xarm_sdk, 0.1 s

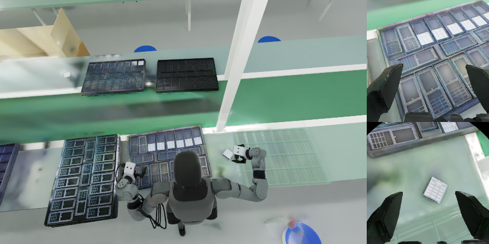R 209 -273 127, 29 52 -80, 95 -28 16, 70. L 155 285 160, 77 -28 -57, -33 -94 2, 82. Camera -150 19 1161, 50 0 -87, -5 -100 -3
right.set_servo_cartesian([209.0, -273.1, 126.8, 168.8, -35.1, 80.2])
right.set_gripper_position(731)
left.set_servo_cartesian([154.9, 284.9, 160.0, 178.5, -55.5, -18.2])
left.set_gripper_position(850)

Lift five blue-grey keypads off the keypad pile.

right.set_servo_cartesian([220.7, -271.8, 107.1, 169.6, -27.7, 98.8])
right.set_gripper_position(726)
